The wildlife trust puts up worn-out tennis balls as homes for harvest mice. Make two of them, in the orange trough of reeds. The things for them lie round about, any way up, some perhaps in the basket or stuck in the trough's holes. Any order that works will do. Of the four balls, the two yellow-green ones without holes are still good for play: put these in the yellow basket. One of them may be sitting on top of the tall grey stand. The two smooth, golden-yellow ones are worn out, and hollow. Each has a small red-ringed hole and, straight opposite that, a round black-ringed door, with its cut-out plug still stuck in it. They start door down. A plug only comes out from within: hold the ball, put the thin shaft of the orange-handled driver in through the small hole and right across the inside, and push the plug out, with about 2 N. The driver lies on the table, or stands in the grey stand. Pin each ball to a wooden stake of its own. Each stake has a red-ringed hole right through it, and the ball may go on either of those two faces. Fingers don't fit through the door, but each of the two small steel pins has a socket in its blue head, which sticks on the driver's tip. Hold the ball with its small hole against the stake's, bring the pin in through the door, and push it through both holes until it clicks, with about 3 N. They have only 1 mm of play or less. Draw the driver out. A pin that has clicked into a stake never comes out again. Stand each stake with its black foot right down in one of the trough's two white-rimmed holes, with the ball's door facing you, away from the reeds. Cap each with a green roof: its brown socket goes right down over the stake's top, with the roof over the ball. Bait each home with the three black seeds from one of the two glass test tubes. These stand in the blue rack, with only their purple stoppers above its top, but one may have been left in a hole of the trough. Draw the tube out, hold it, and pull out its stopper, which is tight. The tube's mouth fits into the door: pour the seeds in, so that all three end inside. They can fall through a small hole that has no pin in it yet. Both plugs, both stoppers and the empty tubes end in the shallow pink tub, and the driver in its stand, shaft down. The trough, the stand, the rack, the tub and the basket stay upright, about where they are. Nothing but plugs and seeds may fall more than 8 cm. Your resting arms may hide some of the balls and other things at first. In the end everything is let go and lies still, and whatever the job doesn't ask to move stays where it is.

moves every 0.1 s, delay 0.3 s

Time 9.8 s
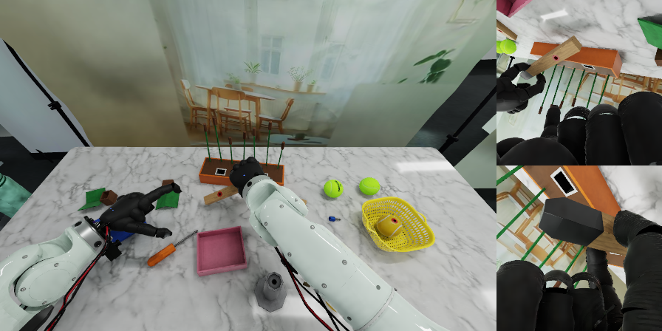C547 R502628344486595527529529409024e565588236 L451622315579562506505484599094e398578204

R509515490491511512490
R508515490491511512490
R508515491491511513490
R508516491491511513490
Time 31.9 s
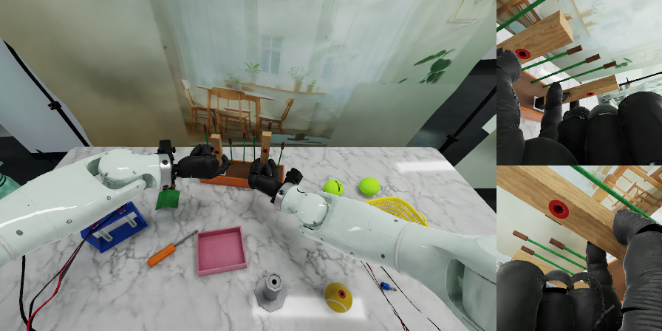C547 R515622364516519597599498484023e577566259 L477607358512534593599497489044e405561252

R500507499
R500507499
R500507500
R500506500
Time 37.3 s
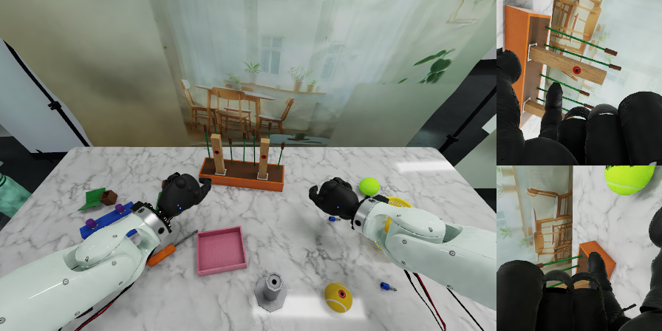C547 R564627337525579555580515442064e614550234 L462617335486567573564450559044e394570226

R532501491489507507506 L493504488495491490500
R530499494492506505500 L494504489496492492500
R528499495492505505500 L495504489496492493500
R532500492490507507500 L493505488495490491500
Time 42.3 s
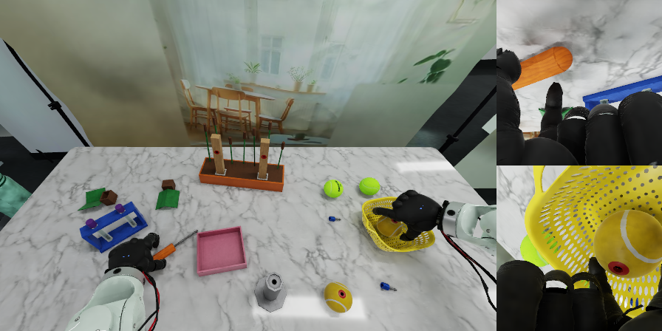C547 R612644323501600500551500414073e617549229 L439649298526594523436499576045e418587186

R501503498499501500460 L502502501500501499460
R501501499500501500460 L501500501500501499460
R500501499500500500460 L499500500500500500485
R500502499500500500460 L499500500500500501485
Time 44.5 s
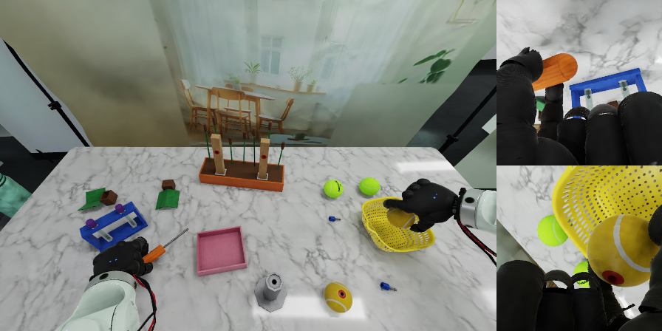C547 R611629321501600499550499413060e621540223 L438639293523594525428499570019e418585180

R466485499500499501490 L495507475500488499490e536496476
R463495499 L495512478500489499490e543497478
R462499498 L496515477499488498490
R473500498 L497511484499492499490
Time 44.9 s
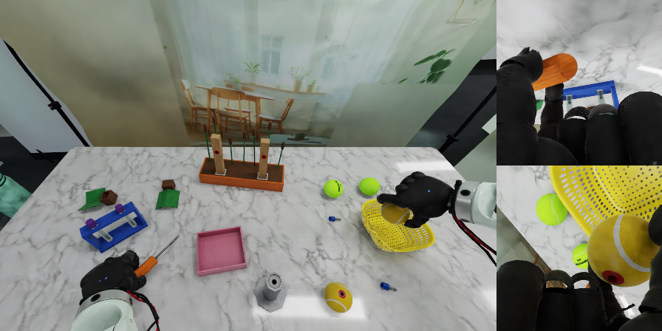C547 R601622320501600499550498413060e623537221 L435640285520594529419499558019e428584172

R474502498 L499511493e526498494
R469505498 L499514497e528499497
R460506496 L499517495
R473504497 L499511496
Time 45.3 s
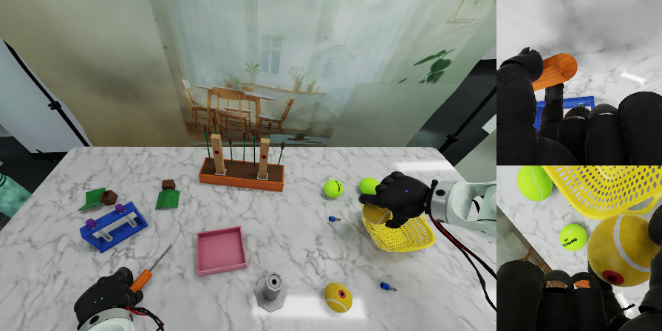C547 R589622320501600499550499413060e622537221 L434644278517593532413499548019e440583166

R474505498 L500508498
R470507498500500501490 L501508500e515500501
R461509496 L501509500e517501502
R475506497 L500506500
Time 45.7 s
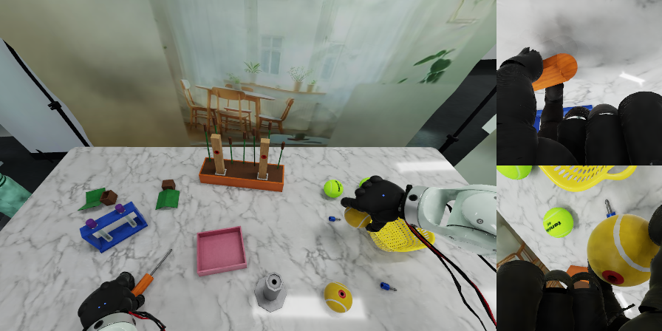C547 R578624319501600499550499413060e621540223 L433649277517593531412500548019e446583165

R476508497 L500502500
R472512498
R464515496e489522508
R476509497499499502490e492516504
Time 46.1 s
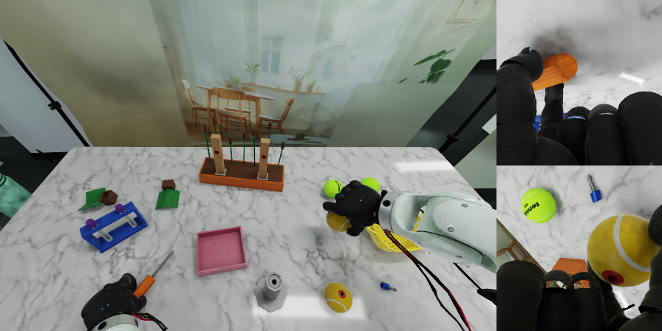C547 R566628317500600499550499413060e619544226 L433651277517593531412500548019e450583166

R480513499 Le508500501
R482518501 Le509499501
R481520498
R489514498
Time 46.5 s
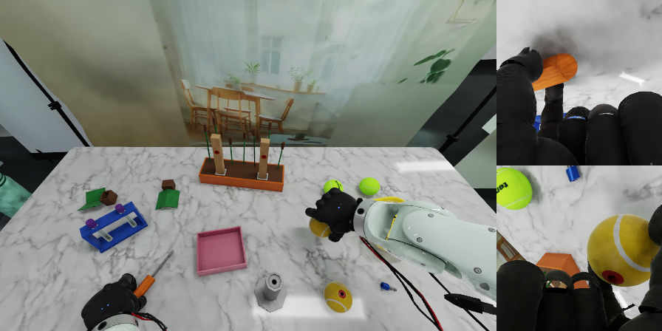C547 R555633316499600498551499414060e616551229 L433651277517593531412500548019e450583166

R495512500
R498513501
R498512500
R498510500
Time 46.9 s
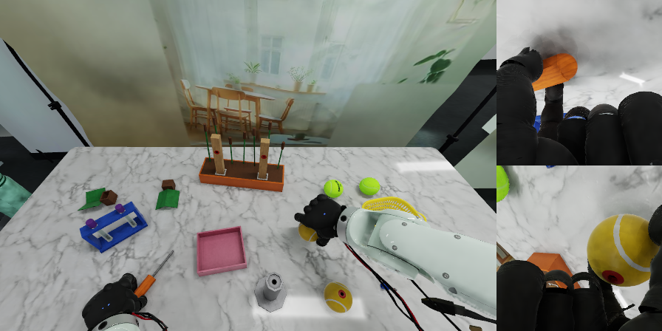C547 R549640316499600498551499414060e612556231 L433651277517593532412500547019e452583166

R499506501
R500506501
R500506502
R500507501
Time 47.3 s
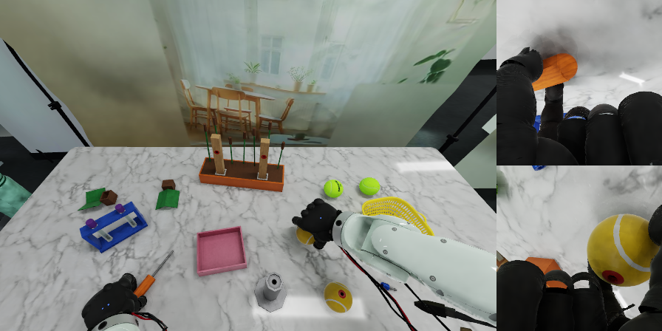C547 R549644315499600498551499414060e611558232 L433651277517593532412500547019e452583166

R500507501
R500504501
R500503500500500500520 L500500500500500500533
R501502499500500500520 L500500500500500500533
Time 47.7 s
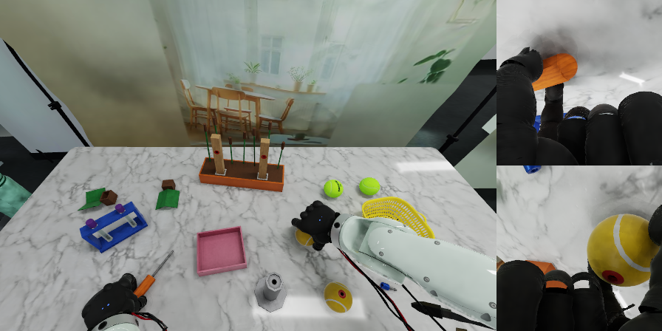C547 R549647316499600498551499414060e610559233 L433651277517593532412500547019e452583166

R501502498500500499515 L500500500500500500521
hold
hold
hold
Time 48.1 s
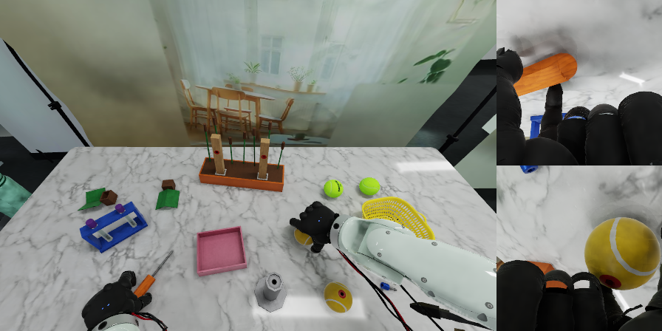C547 R549648316498600498551499414073e610560233 L433651277517593531412500547044e452583166

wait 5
R502485501 L499488498
R503471502 L497476496
R513469511502507501500 L497471497
R522476516504513501500 L497473496
R521485513503511500500 L498479497
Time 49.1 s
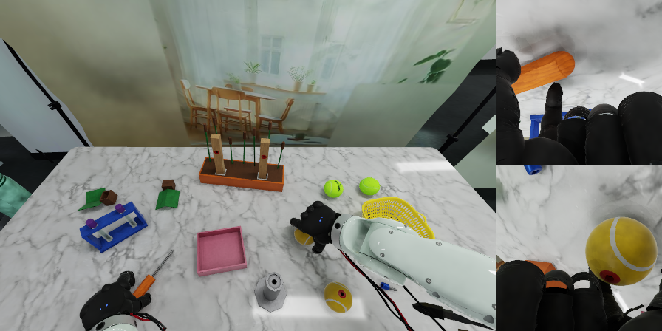C547 R549644315499600498551498414074e611558232 L433649276517594531412500547045e452582165

R522492513503511500500 L499489499
R527494516504513500500 L500496500
R526496514503512499500 Le506499500
R526498514502512499505 Le506499500
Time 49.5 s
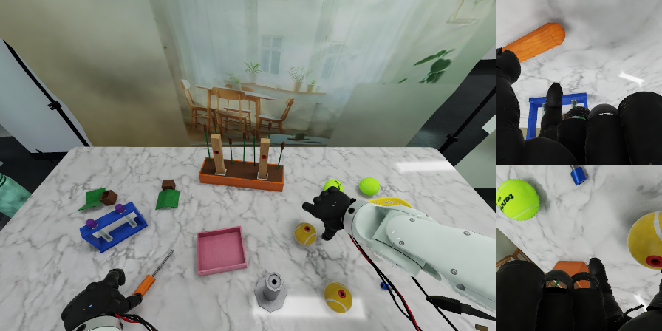C547 R557636321499600503537503407074e614554230 L432640275517594531412500547045e451579161

R528498516503513500505
R525498515503512500500
R525499515503512500500
R528499517503513501500
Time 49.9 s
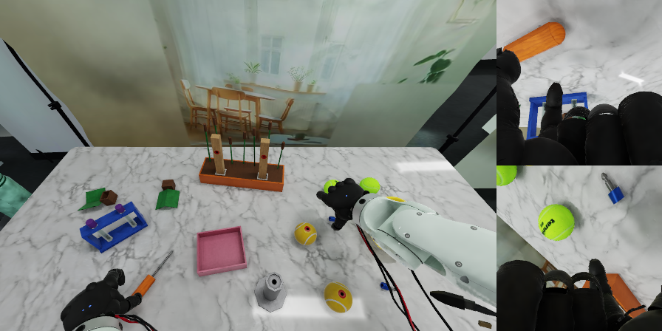C547 R568634327501600508520507402077e614554230 L432640274517594531412500547045e452579161

R525500514503512500500
R525499515503512500505
R527499516503513500505
R526499515503512500500
